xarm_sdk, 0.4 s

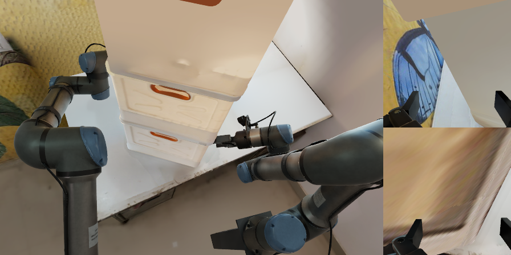R 396 -270 108, 26 77 -58, 6 -61 -79, 88. L 876 -76 177, 41 -84 -34, -88 -26 -40, 88. Camera 64 33 1002, 42 -23 -88, -24 -96 14
right.set_servo_cartesian([396.0, -270.3, 107.6, -126.5, -11.7, -10.2])
right.set_gripper_position(850)
left.set_servo_cartesian([875.6, -76.1, 177.0, -130.5, -58.1, -118.1])
left.set_gripper_position(849)

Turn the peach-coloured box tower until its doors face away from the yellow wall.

right.set_servo_cartesian([386.2, -253.9, 111.5, -126.9, -12.2, -8.6])
left.set_servo_cartesian([873.9, -101.8, 179.1, -129.4, -58.8, -123.3])
left.set_gripper_position(850)
